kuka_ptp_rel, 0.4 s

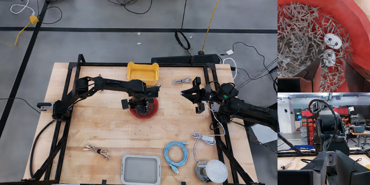R joints -27 23 3 30 -26 6, 51 -201 238, 2 99 14, 100 -2 0, 8. L joints 9 132 104 -63 0 85, 61 24 28, -1 0 -100, -24 97 1, 22. Camera -311 7 1015, 43 1 -91, 2 -100 0

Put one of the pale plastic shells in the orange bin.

R: GRIP(0.0)
L: PTP_REL {A1 0.23, A2 0.88, A3 0.15, A4 0.76, A5 0.01, A6 0.30}
L: GRIP(22.4)
